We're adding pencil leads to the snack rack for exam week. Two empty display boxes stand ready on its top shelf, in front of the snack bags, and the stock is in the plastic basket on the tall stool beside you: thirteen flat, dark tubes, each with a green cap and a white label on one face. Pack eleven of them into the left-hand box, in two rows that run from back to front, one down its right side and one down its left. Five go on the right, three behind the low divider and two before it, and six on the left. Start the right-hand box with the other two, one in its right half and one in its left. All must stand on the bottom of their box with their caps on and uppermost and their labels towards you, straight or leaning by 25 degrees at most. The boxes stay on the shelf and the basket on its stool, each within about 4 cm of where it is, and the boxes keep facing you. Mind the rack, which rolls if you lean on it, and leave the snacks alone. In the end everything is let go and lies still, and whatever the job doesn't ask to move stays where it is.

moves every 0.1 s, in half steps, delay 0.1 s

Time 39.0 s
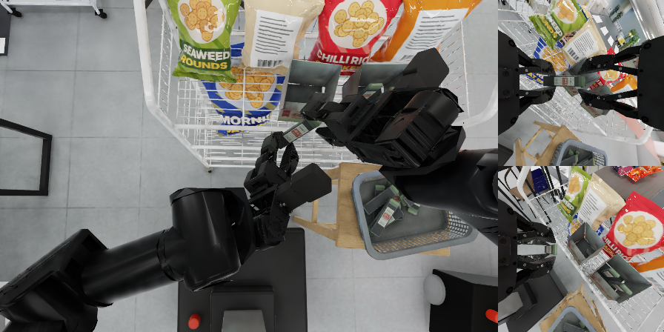C583 R537641287477594527571535439029e615586211 L527655283530561573571536440029e433613208

R500500500500500500492
R500500500500500500492
R500500500500500500492
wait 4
L500500500500500500516
L500500500500500500516
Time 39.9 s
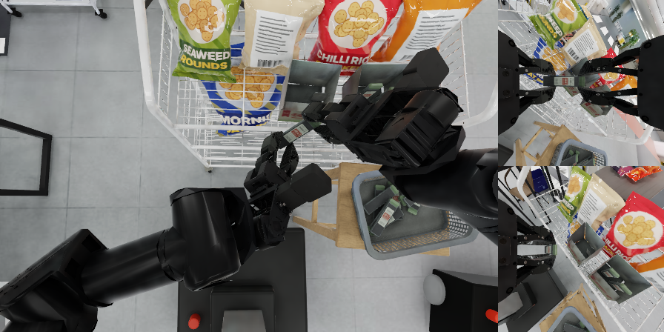C583 R537641287477594527571535439029e615586211 L527655283530561573571536440029e433613208

L500500500500500500513
L500500500500500500506
hold
hold
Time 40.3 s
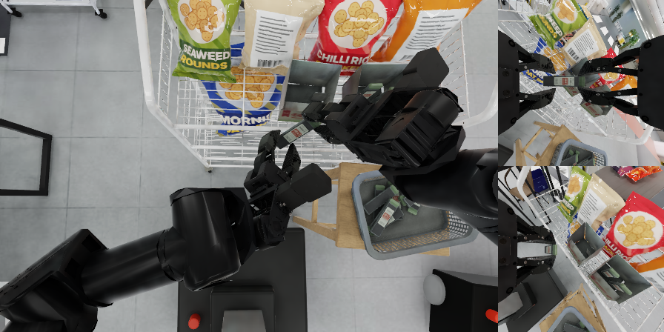C583 R537641287477594527571535439029e615586211 L527655283530561573571536440042e433613208

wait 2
L498496496
L496494492498500496500
R502498501502498497490 L490484476483506479500
R503496502503496495490e509480508 L480478465468510466500
R509484511511488488490e513470513 L460464463457510454500
